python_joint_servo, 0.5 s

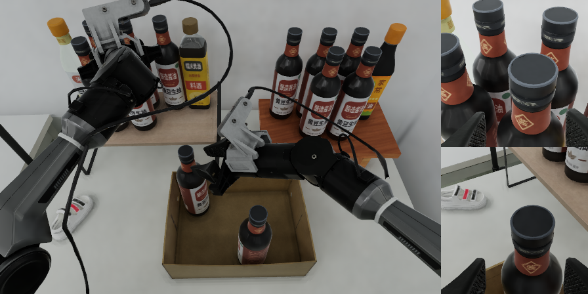R joints 33 89 -72 59 34 -67, 313 50 257, 34 81 -48, 91 -42 -6, 50. L joints -31 100 -107 58 62 -64, 477 220 382, 82 40 -41, 44 -90 1, 51. Camera -1 -3 708, 61 4 -79, 2 -100 -4
right.servo_j([0.572, 1.561, -1.250, 1.028, 0.586, -1.177])
right.gripper.move(0.050)
left.servo_j([-0.545, 1.737, -1.863, 1.013, 1.086, -1.116])
left.gripper.move(0.051)

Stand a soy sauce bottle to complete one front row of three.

right.servo_j([0.597, 1.613, -1.232, 1.139, 0.522, -1.324])
right.gripper.move(0.051)
left.servo_j([-0.546, 1.733, -1.861, 1.018, 1.090, -1.119])
